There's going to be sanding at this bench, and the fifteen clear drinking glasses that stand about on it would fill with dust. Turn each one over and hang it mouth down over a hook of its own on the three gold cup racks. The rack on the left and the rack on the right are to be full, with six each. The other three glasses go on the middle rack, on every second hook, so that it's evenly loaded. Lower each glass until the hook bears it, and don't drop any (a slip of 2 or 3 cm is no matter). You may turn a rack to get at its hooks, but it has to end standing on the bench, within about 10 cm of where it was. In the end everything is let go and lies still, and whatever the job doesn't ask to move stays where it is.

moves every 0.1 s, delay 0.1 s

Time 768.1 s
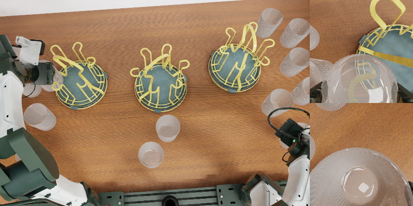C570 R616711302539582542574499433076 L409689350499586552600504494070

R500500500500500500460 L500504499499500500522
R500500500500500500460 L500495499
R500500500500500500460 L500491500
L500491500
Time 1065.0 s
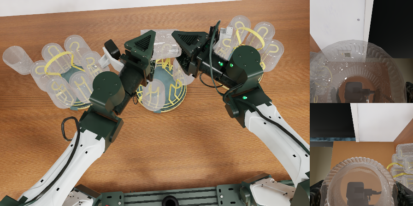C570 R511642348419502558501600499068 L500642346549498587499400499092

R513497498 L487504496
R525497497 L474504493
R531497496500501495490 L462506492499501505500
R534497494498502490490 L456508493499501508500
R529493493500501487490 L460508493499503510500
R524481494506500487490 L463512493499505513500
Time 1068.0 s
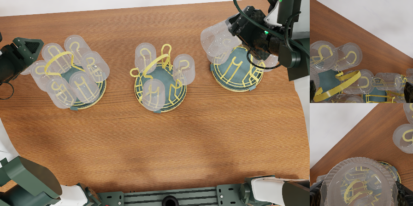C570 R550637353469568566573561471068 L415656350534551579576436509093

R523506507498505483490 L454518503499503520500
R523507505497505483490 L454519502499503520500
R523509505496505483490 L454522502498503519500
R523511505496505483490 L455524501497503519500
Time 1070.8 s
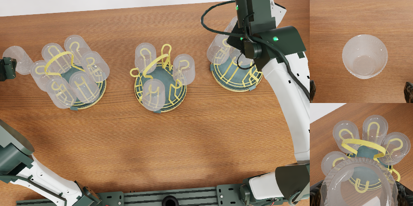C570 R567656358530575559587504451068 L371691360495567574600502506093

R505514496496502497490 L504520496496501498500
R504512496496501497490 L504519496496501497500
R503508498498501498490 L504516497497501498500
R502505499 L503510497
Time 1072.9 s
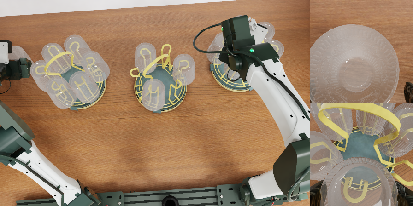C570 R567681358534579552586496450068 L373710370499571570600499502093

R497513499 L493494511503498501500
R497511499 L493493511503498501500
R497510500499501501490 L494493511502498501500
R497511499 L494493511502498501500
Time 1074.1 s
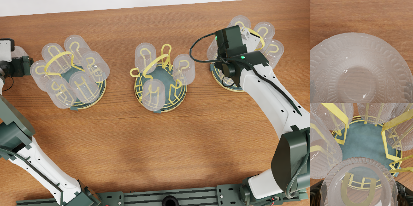C570 R565690358533580551586496450068 L373713373499571571600500502093

R499502500 L496492506
R499502500 L495492505
R499502500 L497494504
L498497502
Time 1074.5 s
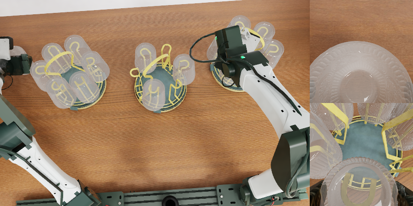C570 R565690358533580551586496450068 L372711374498569572600500504093

hold
hold
hold
hold
R499501500499500501518 L500500500499500500460
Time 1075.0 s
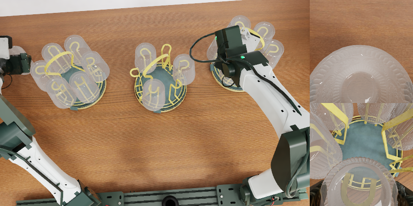C570 R565690358533580551586496450068 L371710375497569572600500504093

R499501500499500501518 L500500499499500500460
R499501500499500501515 L501500499499500500460
L501500499500500500460
L501501499500500499460
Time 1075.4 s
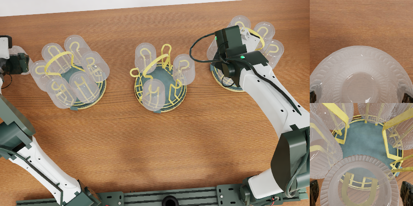C570 R565690358533580550586496450084 L371710375497569572600500504078

hold
R498487496 L501485499
R496474493501500499500 L502470499
R492458493504499502500 L503448499501500498490
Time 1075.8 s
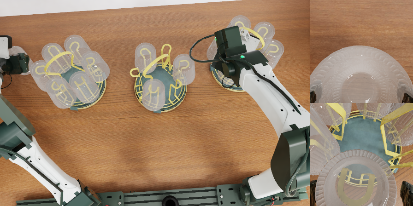C570 R565690356533582547586494450084 L372710374498571571600499504078

R490445493508498505500 L502426502504500498490
R493452496509499505500 L498429507508500501490
R493457499510498509500 L499423509512500501490
R494466498508497511500 L505423504510501497490
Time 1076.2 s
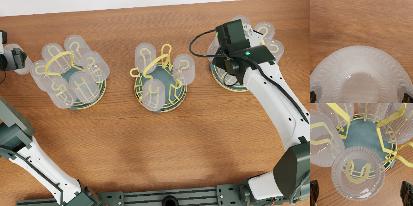C570 R563680354530582549587497451084 L373703373501575566600493506078

R494467496507496513500 L509416502510501494490
R496469497507497510500 L504423507513501497490
R499473499506498507500 L502439506513501499490
R498475498506498508500 L509443499510501495490
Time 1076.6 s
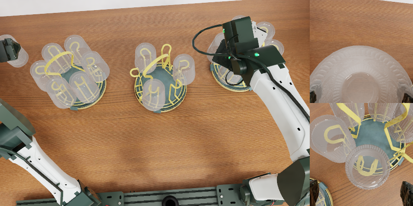C570 R561675353521583552588508453084 L374690374505574567599487506078

R497472497506497511500 L514435496509501492490
R496467495507496514500 L516422498511501491490
R496468496508497511500 L511430501512501494490
R493470496508496512500 L516439499511501492490
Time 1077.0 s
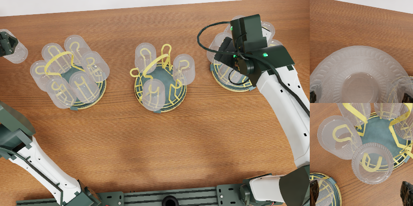C570 R560672352512583554588517455084 L378679372511573567597478507078

R491472495507496512500 L523447495508501489490
R491471494507496514500 L528446493508501486490
R493473495507497511500 L523449497509501490490
R492473494508496512500 L529450496510502489490
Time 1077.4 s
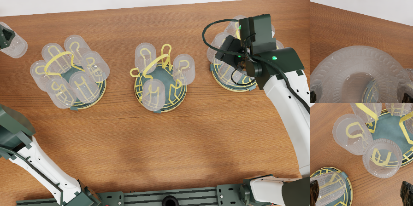C570 R557668351501583556587527458084 L383669370518571569594468509078

R490473494508496513500 L537450493509502487490
R489473493508496515500 L545446488509502484490
R491478493507497512500 L540446488509502488490
R491482492506496512500 L542446486510502487490
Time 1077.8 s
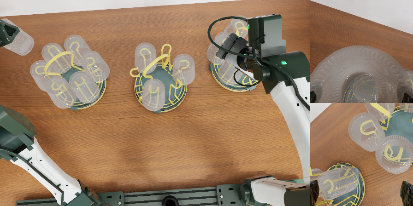C570 R554662350488579560583541463084 L392663369526567570589455509078

R490484491505496513500 L545451484509502485490
R489485489505496515500 L550454483508502483490
R491489490504496512500 L542457487509502487490
R491489489504496512500 L544458486509502486490
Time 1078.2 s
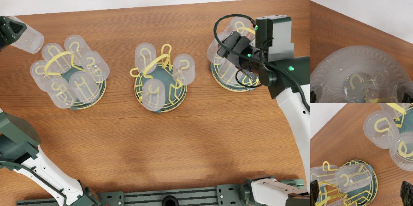C570 R551658348477574563579552467084 L403658366534562571582444509078

R490489490504496513500 L546460483509502484490
R488488488504495514500 L552462480507502481490
R491490489503496511500 L543463483507502485490
R491489489504496511500 L544464482507502484490
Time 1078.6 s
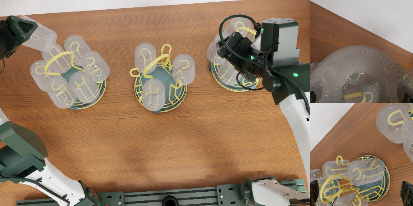C570 R548656347468570564574561471084 L413655364540556573575434509078

R490489490504496513500 L545467481508502483490
R489488488505496514500 L552469478506502481490
R491490489503496511500 L543470481505502484490
R491490488503496511500 L544470480505502483490
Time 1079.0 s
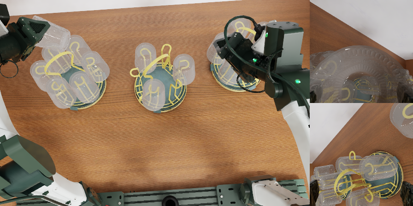C570 R545653346458563565567570475084 L424652361546548575565425508078

R490490489504496512500 L544473479506502483490
R489489488504496514500 L551476476504503480490
R492490488503496511500 L543476478503503483490
R491490488503496512500 L542477478503503483490
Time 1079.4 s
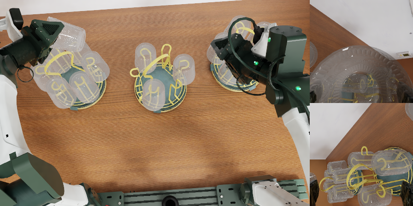C570 R542651344450556566559578479084 L436649359551539576555417506078

R490490488504496512500 L543479478503502483490
R488490487503495514500 L549481475502502481490
R491492488502496511500 L539482477501502484490
R490492488502496511500 L537484478500502484490
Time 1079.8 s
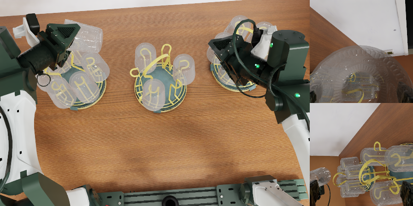C570 R538648343440547565549586484084 L451647355558528577540409503078

R489491488503496512500 L538486479501501485490
R487490487503495513500 L544488478501501483490
R489493487502495511500 L533487480500500487490
R488493488502495511500 L530488482499498487490
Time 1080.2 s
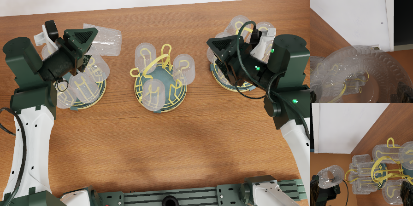C570 R536645342435538566541591488084 L463646351562520576529404501078

R486492488502495512500 L531488484501497487490
R483491487502494513500 L539488482501498486490
R486494487501495511500 L527489485500497488490
R485495489501495511500 L525489488500496489490
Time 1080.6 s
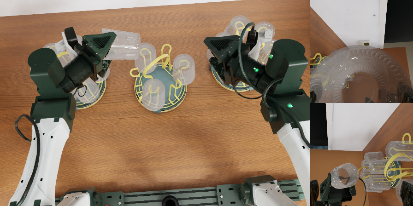C570 R532642341429528565530595492084 L476646348565513574518402501078

R483495491502495512500 L527488490502495489490
R481495491502494513500 L535487488503496488490
R486499491499495510500 L523487490503496490490
R485502495498496510500 L521487495502495491490
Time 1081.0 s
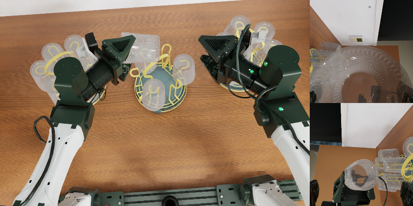C570 R527639341424515563518598498084 L489646346567508574509400502078

R482502499500496511500 L524486500503494492490
R479505502499495511500 L531487501503495493490
R485511503496497508500 L522493503501495495490
R484512506496498505500 L506492505502494496490
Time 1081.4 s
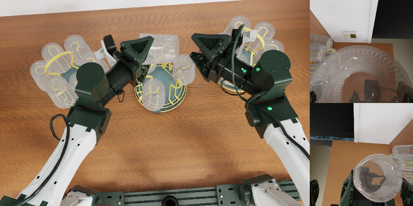C570 R521637342419503559506600502084 L502647345567505574503400504078

R484509508498499504500 L496485504504494497490
R484509510 L494482502505496497490
R487507509 L496483500505498498490
R487504506 L498483498505500498490
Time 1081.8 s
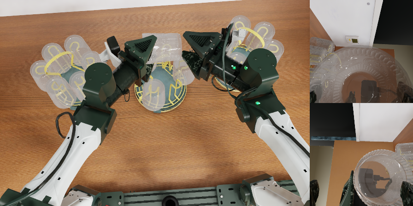C570 R517640345419502559503600500084 L501647347563505578502400504078

R487499503 L500483497505501498490
R486496501502498502500 L501483495505502498490
R485493500503497502500 L502484495505502498490
R484493499502496502500 L503486494504503498490
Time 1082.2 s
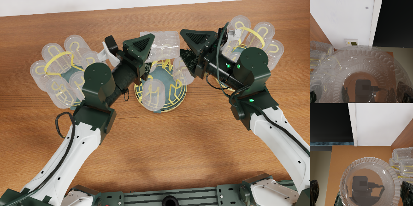C570 R515643348422503562502600498084 L500646348561503579501400503078

R484493498502496501500 L504489494503503499490
R492488500504498501500 L500492497
R495485500505499501500 L497493500
R497485499505499501500 L497496501
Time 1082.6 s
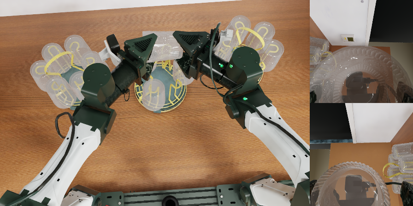C570 R511645348420504559502600496084 L501644346564500577500400500078

R497487498504499501500 L497499501
R497489498504499501500 L497501502
R498489498504499501500 L497501502
R498490499503499501500 L498501502
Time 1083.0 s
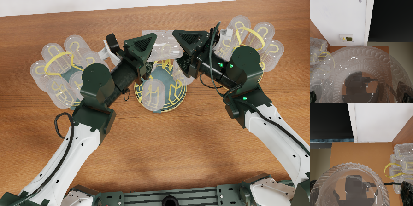C570 R511643348419502559501600498084 L501643346564500577500400500078

R499493499 L498502502
R499496499 L498502502
L499502501
L499502501
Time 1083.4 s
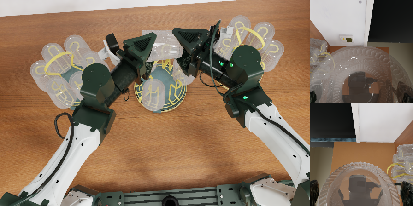C570 R511641348419501559501600500084 L501643346564500577500400500078

hold
hold
hold
R501499500500500500460
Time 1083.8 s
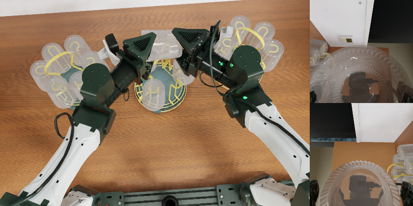C570 R511641348419501559501600500084 L501643346563500577500400500078

R501500500500500500460
R500499500501500500460
R500499500501500500460
R500499500501500500460
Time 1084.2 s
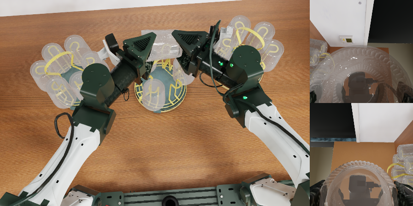C570 R511641348419501559501600499067 L501643346563500577500400500078

hold
hold
hold
hold
hold
hold
hold
hold
hold
L500502500
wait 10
L500501500499500500517
L500501500499500500517
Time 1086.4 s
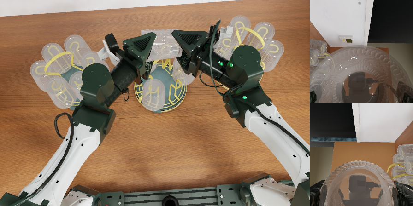C570 R511641348419501559501600500067 L501642346563499578500400499078

L500501500499500500515
hold
R500502500
hold
